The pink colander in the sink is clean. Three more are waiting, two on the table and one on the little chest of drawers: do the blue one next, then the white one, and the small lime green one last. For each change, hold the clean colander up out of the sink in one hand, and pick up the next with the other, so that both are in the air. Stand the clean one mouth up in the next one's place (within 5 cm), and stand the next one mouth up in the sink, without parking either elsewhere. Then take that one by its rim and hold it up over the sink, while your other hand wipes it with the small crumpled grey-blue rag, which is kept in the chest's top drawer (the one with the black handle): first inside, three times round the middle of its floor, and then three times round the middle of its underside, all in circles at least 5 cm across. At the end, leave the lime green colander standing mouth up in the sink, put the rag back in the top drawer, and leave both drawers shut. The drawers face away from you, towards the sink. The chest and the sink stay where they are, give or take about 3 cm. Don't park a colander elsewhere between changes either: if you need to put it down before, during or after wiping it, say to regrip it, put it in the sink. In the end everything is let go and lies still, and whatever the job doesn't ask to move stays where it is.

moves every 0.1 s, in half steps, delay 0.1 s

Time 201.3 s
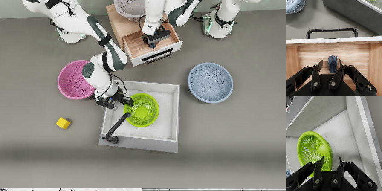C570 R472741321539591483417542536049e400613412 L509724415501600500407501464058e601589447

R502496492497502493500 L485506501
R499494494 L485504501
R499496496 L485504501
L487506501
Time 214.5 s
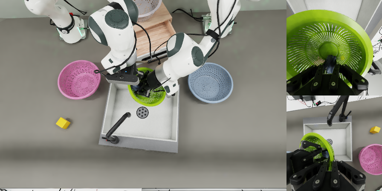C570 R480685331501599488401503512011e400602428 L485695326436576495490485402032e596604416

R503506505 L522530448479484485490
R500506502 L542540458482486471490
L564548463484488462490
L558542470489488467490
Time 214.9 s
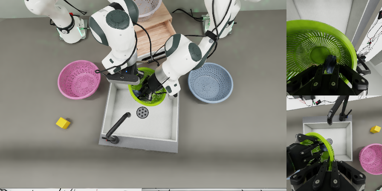C570 R480686331501599488401503512011e400602428 L489698319442580482495475403032e594605417

R500496498 L572542492498494463490
R502492498 L586544511505498458490
R502490498 L578540516508498463490
R500490498 L577538540520502466490
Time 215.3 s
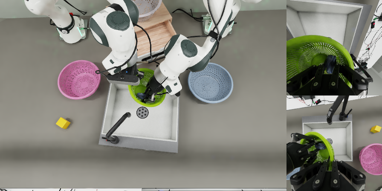C570 R480687332501599488401502512011e400602428 L496701318456588480492474404032e592604419

R498492498 L572538561530506468490
R498492498 L557532556527506473490
R497492497 L537526564531508482490
R495496497 L516522573535510491490
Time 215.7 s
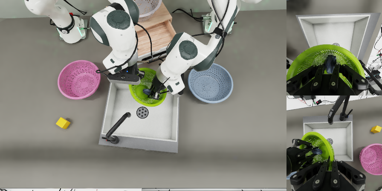C570 R481686332501599488401503511011e400602428 L503704325466594493486487402032e593603421

R495496497 L511522562530508494490
R495496497 L484514562531510509490
R495496497 L461506563530514521490
R495498495 L464508549524512520490
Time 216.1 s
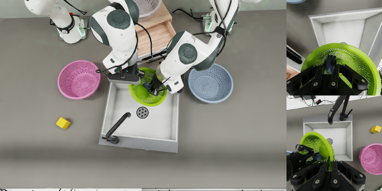C570 R481686332501599488401502511011e400602428 L502704334465593507482501402032e594603421

R497498495 L450498532516510528490
R499500496 L435490516509506535490
L444494510506504530490
L447492482496496528490
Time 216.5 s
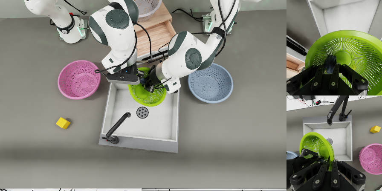C570 R480685331501599488401503512011e400602428 L494700339451586515477504403032e595603419

R502506500 L445488461487490530490
R502506502 L457492464486490524490
R502508502 L469498448480484518490
R503510505 L476500435475478513490
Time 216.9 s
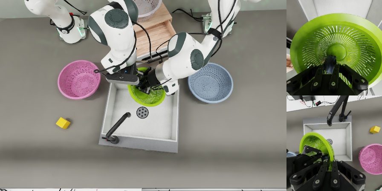C570 R480684331501599488401503512011e399602428 L487697334440579509481496402032e595603418

R503510505 L485504447480482508490
R503510505 L509520443479482495490
R503508505 L523530434474480486490
R502508502 L523530446479484485490
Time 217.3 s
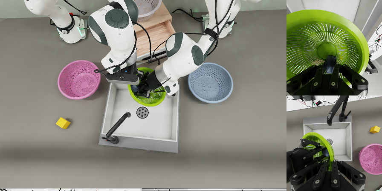C570 R480685331501599488401503512011e400602428 L485695324436576491492482402032e594604418

R500506500 L544542459482486471490
R500504498 L564550463484488462490
L560544471490488465490
R500496498 L572546492496494462490
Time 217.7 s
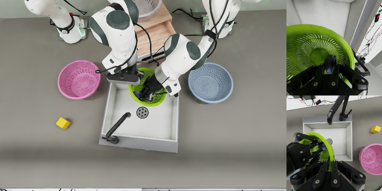C570 R481686331501599488401502511011e400602428 L490698318446582480495473404032e591605419

R500492500 L586548511506498456490
R498492500 L578544518508500463490
R498490500 L577540540520502466490
R498490500 L572536561530506468490
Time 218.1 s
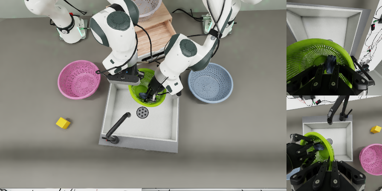C570 R481687331501599488401502511011e400602428 L498702319459589481491476403032e590604421

R498492500 L557530556527504473490
R498492500 L536524568531508482490
R496494501 L516520575535510491490
R496496501 L510520564530508494490
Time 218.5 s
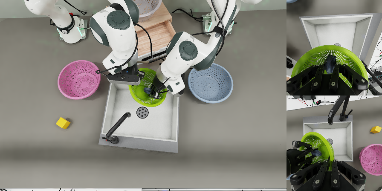C570 R481686331501599488401503511011e400602428 L503704326466594494486488402032e591603422

R498494500 L484512562531510509490
R498496500 L462506561530512521490
R498496498 L464506549524512520490
R501498496 L450498532517510526490
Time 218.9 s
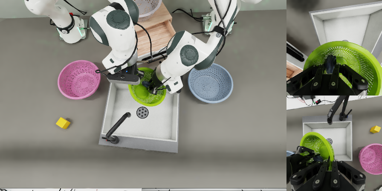C570 R480686332501599488401502511011e400602428 L500703336461592510481503402031e592603421

L434488518509506535490
R501502496 L444494510506504530490
R501504496 L446492484495498530490
R500506498 L447488461487490530490
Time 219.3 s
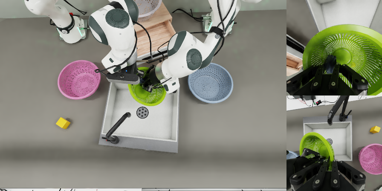C570 R480685331501599488401503511011e399602428 L492699339447584515477503403031e593603420

R502508500 L459494464486490524490
R502510502 L471500448480484516490
R503510503 L478502434475478511490
R503510505 L488506446478482505490
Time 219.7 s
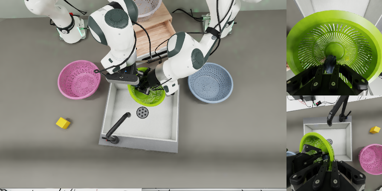C570 R480684331501599487401503512011e399602428 L486696331437577503485491402031e593604419

R503510505 L509522443477482495490
R503510505 L523530434474480486490
R503508503 L525532446479484485490
R502506500 L547544457482486471490
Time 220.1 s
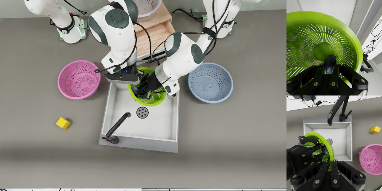C570 R480685331501599488401503511011e400602428 L486696322437577487494479402031e592604420

L568552464485488460490
L562546473490490465490
R500496500 L571546494498494463490
R500492500 L583548513506498456490
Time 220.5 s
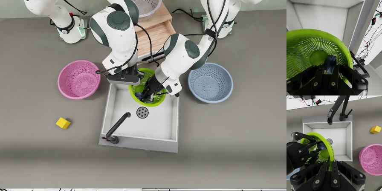C570 R481686331501599488401502511011e400602428 L492699317449583479495472404031e589605421

R500492500 L576544517508498463490
R500490500 L573540541520502466490
R500490500 L570538563530506468490
R500492500 L557530556527506473490
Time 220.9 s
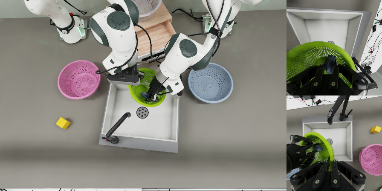C570 R481687331501599488401502511011e400602428 L500703320462591484489479403031e589604423

R498492500 L538524566531508482490
R498494502 L518520576537510492490
R496496501 L510520564532508493490
R496496501 L484490542520506513490
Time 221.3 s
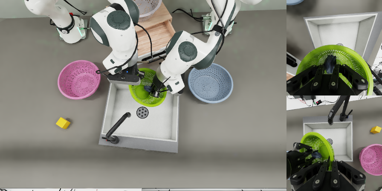C570 R481686331501599488401502511011e400602428 L504704329467594498484493402031e590603423

R496496501 L461460520509504531490
R496498501 L472436489495500532490
R496504501 L497418460480492524490
R495510503 L513440468483492513490
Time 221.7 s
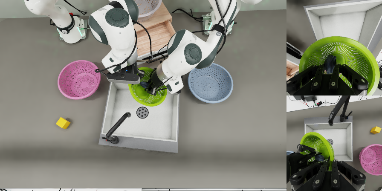C570 R481684331502599487401503511011e399602429 L498698331456590504483496401031e592602423

R498512502 L517466489490496506490
R498512502 L517494508
R500512500 L512510511
R500510500 L510514509
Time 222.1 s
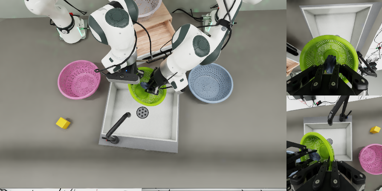C570 R480684331501599488401503511011e399602429 L498690327452588497486489402031e594600425

R502508498 L510512509
R503506497 L509508506
R503504497 L507502506
R505502497 L505498503
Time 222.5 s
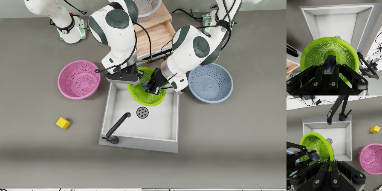C570 R480685332501599488401502511011e399602429 L499693328452588497486489402031e595599425

R505500497 L502496502
R505500497
R505498497
R503498497
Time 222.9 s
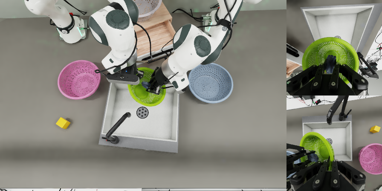C570 R480686332501599488401502511011e400602428 L500692329452588497486489402031e596599425

R503498497
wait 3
L511478498
L521456499
L535430498501500506490
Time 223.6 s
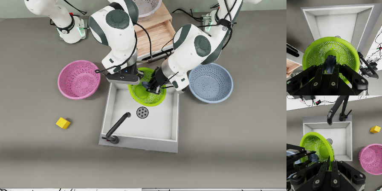C570 R480685331501599488401503511011e400602428 L500691328452587497486489402031e596598426

L548414498503500513490
L549418499503500515490
R499498496502498492490 L554426498504500528490
R497496495502498484490 L550436495506500538490
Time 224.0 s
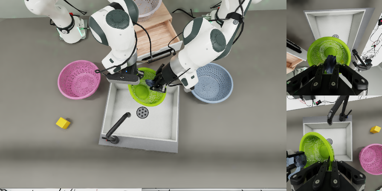C570 R480685331501599488401503511011e399602428 L505679326445584496488488401031e601595428

R491492494503494470490 L551442491506500544490
R482490498503488460490 L552444489505498548490
R472484506505486452490 L548440488505498550490
R463476516503484449490 L543436489505500550490
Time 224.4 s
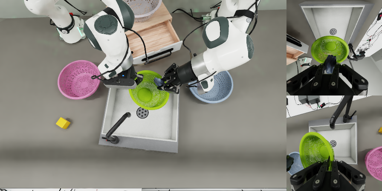C570 R482685326516598487402517511011e397601427 L513670323426567496493487401031e608593430

R464470525504484448490 L539436490505500550490
R466470531502484447490 L537436490505500550490
R470470532501486449490 L530442493505500552490
R473472531499486449490 L526448496505500552490
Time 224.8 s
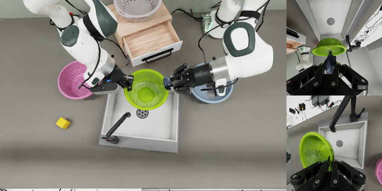C570 R479682323542590490410543506011e389597428 L519661319411544496498488401031e612592430

R477470530499486449490 L518458500505500552490
R477470528499486449490 L514468501505500552490
R480466526497486450490 L503482503505500552490
R483464529497486450490 L495492503504500554490
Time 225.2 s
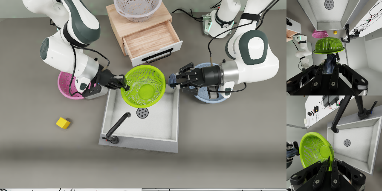C570 R477679322566575494425566502011e383595429 L522654319402518495503490401031e615592428

R487460532499486449490 L482508508504500554490
R488458534499486449490 L472518514504500554490
R489458532499486449490 L460532522504500554490
R491458531498486446490 L453538526506500555490
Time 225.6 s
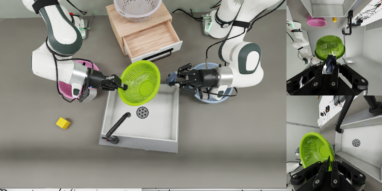C570 R476675322583556498444583499011e380595427 L520654322401490493507493401031e614595423

R494458527498488446490 L448544529506500557490
R495462523498488446490 L448544529504500556490
R496470518498490452490 L445530518504500546490
R499478514497490458490 L447514508502502535490
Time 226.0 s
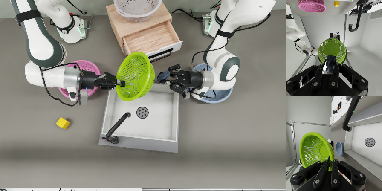C570 R475669324594534502466594497011e378595425 L513659327406466492510497401031e610601414

R501482513498492465490 L451496499501502525490
R503486513496494472490 L461482493500504518490
R504486511497496479490 L466478488499504512490
R504486511496498483490 L470478489498504508490
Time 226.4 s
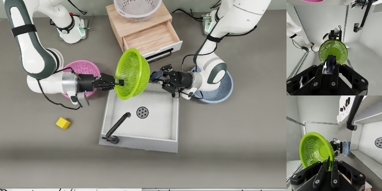C570 R475666324598516507484599497011e378597421 L506662329412453490511500401031e606607408

R504484511497498485490 L472484489499504506490
R502486511497498485490 L472488489
R502488509497498487490 L470492489
R500490508497498487490 L468494489
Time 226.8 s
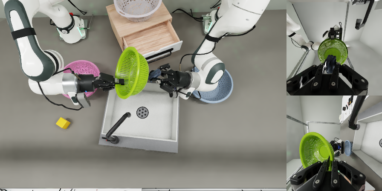C570 R475665324599511507489599497011e378598420 L504659329413451491511499401031e606607408

R503490507497498487490 L467494491
R503490507496498489490 L472496489
R503492507496500491490 L477500491
R503492507498500491490 L482502490
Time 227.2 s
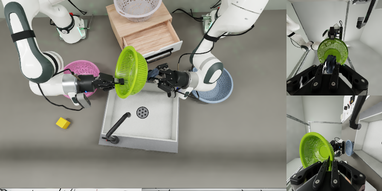C570 R475665325599509508492600497011e378598419 L501657329414451491511499401031e605607408

R503492507497500493490 L484502490
R503492507497500493490 L484502490
R501496506497500495490 L484502490
R499498506 L486504491
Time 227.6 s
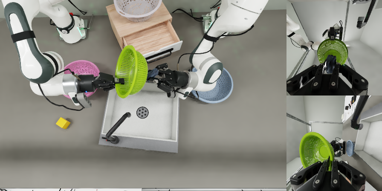C570 R475664325599507508494600496011e378599419 L501657329414450491511499401031e605607408

R499500506 L490504491
R497502505 L495502495
R499502506
R499500504
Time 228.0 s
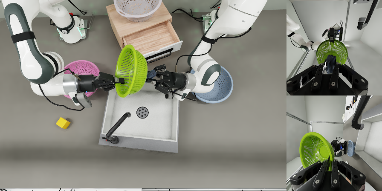C570 R475664325600505508495600495011e378599419 L499658328414450492510499401031e604609407

R499498504 L504498501
R500496502 L503498503
R498496502 L503498503
R498496502 L503498503
R498496502 L503498503
R500496502 L503498505
R500496502 L501498504
R500496502 L501496504
R500496502 L488490506498500498490
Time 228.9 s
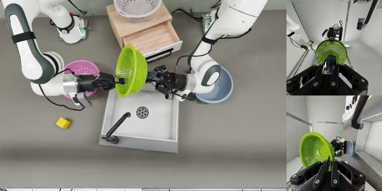C570 R475664325600505508495600495011e378599419 L499658327414450492510500400031e604609407

L476486507497500493490
L466472505498500483490
L459460501500498471490
L467454501501498467490
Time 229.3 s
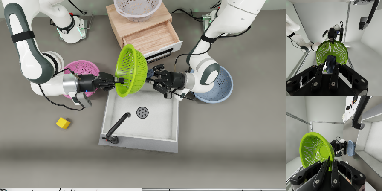C570 R475663325600505508495600495011e378598419 L496657328412453492510499400031e604608409

L477454503502500466490
R505510507 L495440513499502475490
R509518512 L510424519497504485490
R512522511 L509432551497504493490
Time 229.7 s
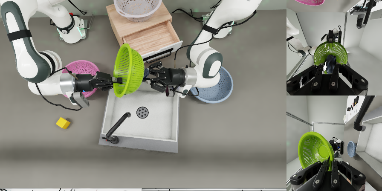C570 R474661324600504507496600494011e377598419 L493652325407466489512500401031e604602415

R510522509 L504448583497506495490
R508516502 L496470583497506495490
R503510495 L482508580497504495490
R499506487 L470540571
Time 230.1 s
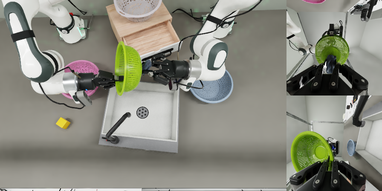C570 R475663327600504508496600496012e377598420 L495644331406467489511500401031e607596423

R497502485 L467546556
R499500487 L464564531
R500496490 L464576506
R500494492 L467568492
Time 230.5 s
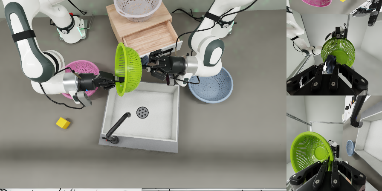C570 R475665326600506507494600496012e377598420 L493649338405469491510501400031e607596424

R499494494 L470566462495500503490
R497494495 L474556435493500505490
R495496497 L480542434493500505490
R494496501 L491524420491500504490
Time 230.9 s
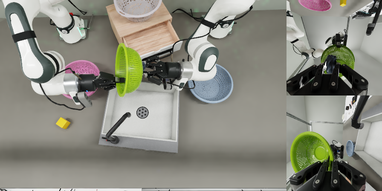C570 R476664325600506508494600495012e378598419 L489658335405470490510502400031e604600418

R495498503 L500508412491500502490
R495498503 L502500427491502502490
R497498505 L511474433494504501490
R499498506 L516454438496506499490
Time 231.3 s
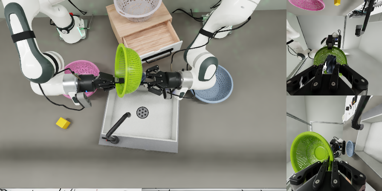C570 R475664325600506508494600495012e378598419 L490659323406468488512500401031e602605412

R499500504 L523430460496506499490
L527414481497506497490
L523416524495506495490
L520422558495506493490
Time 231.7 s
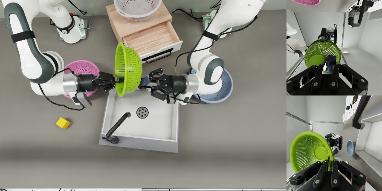C570 R475663325600505508495600495012e378598419 L494649316407466489512500401031e604604412

R498504500 L510444592497504493490
R500506500 L500468619497506493490
R500508498 L493486611499506496490
R502504498 L482514609498506498490
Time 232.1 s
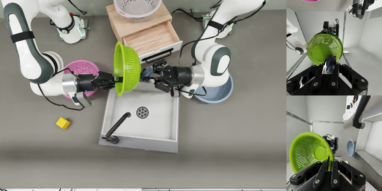C570 R475663326599505509496600495013e377598419 L496640322406467489512500401031e607598419

R503502495 L469536608
R504496499 L471538584
R506494501 L470554559494500501490
R506494501 L468566540494498501490
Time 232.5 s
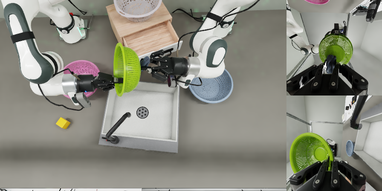C570 R474665325599506508494600495013e378598419 L493644335405469491509501400031e608595424

R506492501 L474558525494498501490
R504492501 L474568496493498503490
R502492500 L474572471493498503490
R500492498 L475560464493498503490
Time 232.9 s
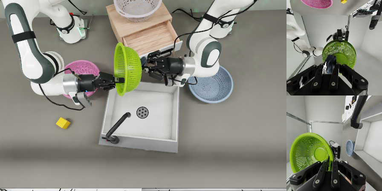C570 R475665326599506508494600495012e378598419 L491651338405470491509501400031e606596423

R497492495 L479548438493498505490
R495492495 L484536418493500505490
R495492495 L490524426493500505490
R497494497 L499502422493502503490
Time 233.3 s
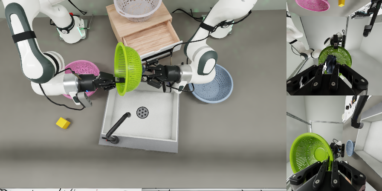C570 R475664326599506508494600495012e378598419 L489659331405470489511501401031e604602415

R498496500 L506484419493504503490
R498496500 L508480436494506501490
L516456448496506499490
L519440459496506499490
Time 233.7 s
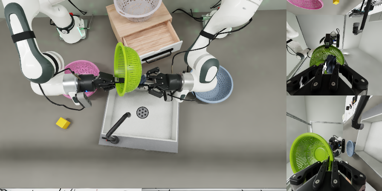C570 R475664325600506508495600495012e378598419 L490657320406467488512500401031e603606411

L523426489497506497490
L525416516497506495490
R499500504 L521426554495504493490
R499504504 L514436585497504493490
